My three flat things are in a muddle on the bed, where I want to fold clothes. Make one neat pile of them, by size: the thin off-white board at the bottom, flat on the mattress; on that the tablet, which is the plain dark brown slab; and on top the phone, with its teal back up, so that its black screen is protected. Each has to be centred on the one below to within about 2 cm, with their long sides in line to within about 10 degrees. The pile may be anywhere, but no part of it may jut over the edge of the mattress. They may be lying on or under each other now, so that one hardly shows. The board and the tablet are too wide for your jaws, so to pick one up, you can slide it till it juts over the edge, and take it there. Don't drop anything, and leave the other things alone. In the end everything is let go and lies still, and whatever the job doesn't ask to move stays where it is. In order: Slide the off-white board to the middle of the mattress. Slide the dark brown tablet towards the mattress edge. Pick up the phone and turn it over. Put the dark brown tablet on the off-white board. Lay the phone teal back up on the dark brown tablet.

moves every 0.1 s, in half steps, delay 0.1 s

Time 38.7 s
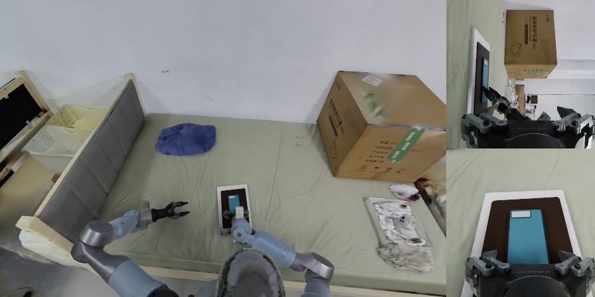C547 R525803404497571571600500504099e606755306 L463769389597500525500400500103e390696316

R500506496
R498504496
R498504496
R504466496
R510426495
R531410489506488501500
R554424475506476503500e610432474
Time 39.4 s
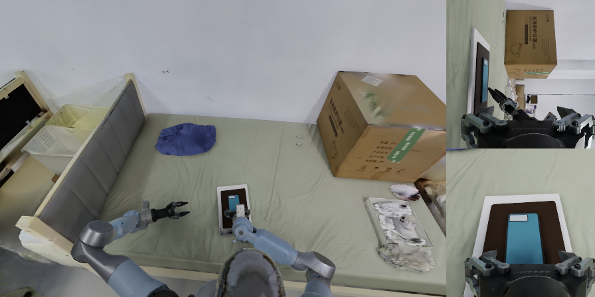C547 R526795403496572570600500506100e609752306 L463769389597500525500400500103e390696316

R567448468504476502500e619418465
R556446473506478501500
R540462472504482500500
R544462476504484500500
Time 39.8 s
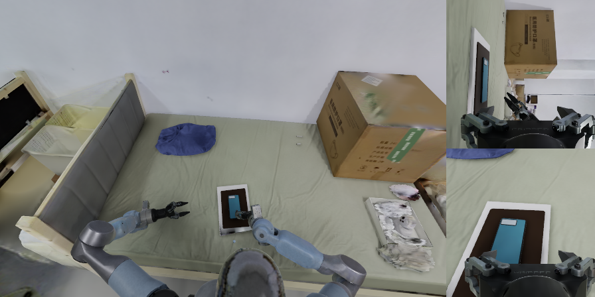C547 R539786397485570570598501521100e629739298 L463769389597500525500400500103e390696316

R544460476504482502500e571420458
R549462482504486502500e565416460
R527476488504490500500
R519482488502492500500
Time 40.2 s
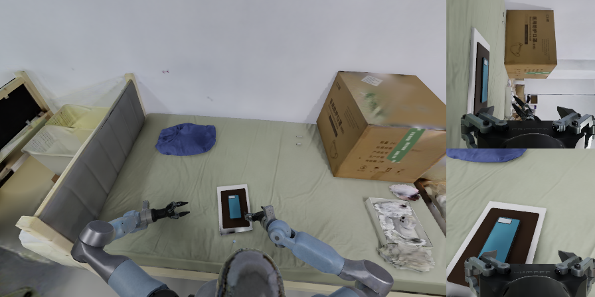C547 R548779393476568570595501532100e642725290 L463769389597500525500400500103e390696316

R519484486502492500500
R525480492502492500500e526454478
R517484492502492500500e521454484
R516486495
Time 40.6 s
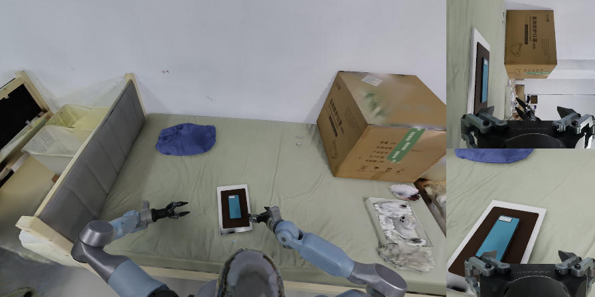C547 R551777390472568568593501537100e646719285 L463769389597500525500400500103e390696316

R509490493502496500500
R508490495
R510490497502496500500
R508490495e509472493
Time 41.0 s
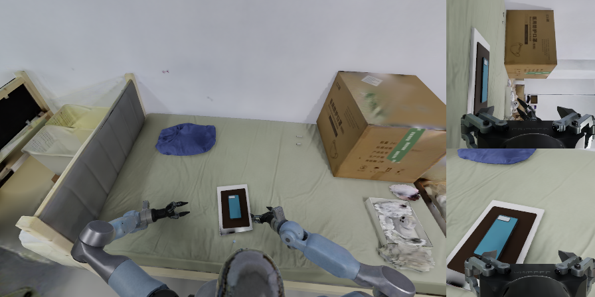C547 R554775389471567568592501539100e648715283 L463769389597500525500400500103e390696316

R510490495e510468495
R506492495500498500500
R500496498
hold
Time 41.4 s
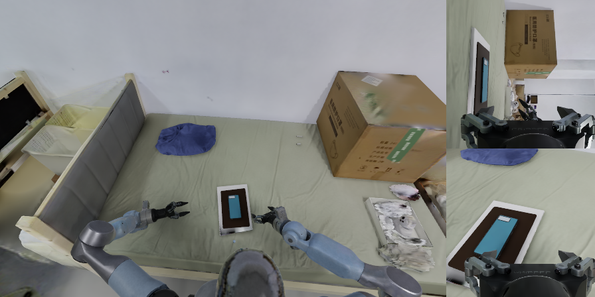C547 R555774388470567568591501540100e649711282 L463769389597500525500400500103e390696316

hold
hold
hold
hold
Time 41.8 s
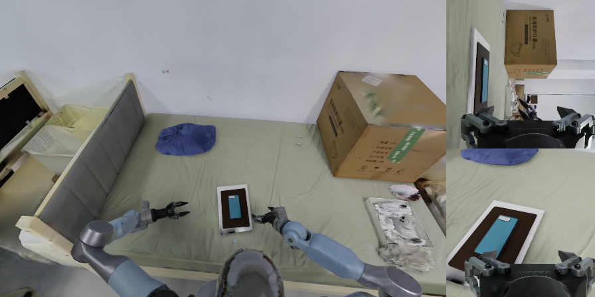C547 R555774388469567568591501541100e649711282 L463769389597500525500400500103e390696316

hold
hold
hold
hold
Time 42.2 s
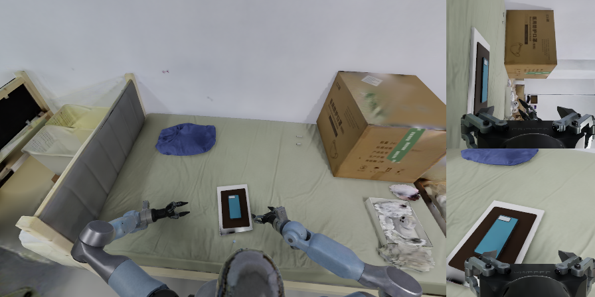C547 R555774388469567568591501541100e649711282 L463769389597500525500400500103e390696316

hold
hold
hold
hold
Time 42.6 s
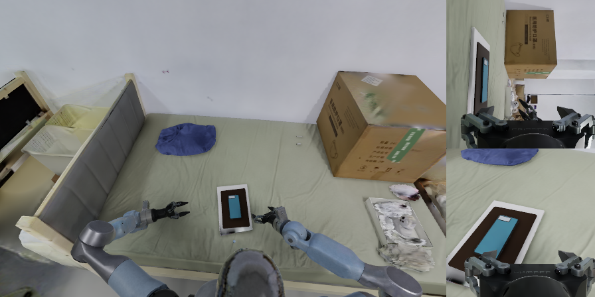C547 R555774388469567568591501541100e649711282 L463769389597500525500400500103e390696316

done
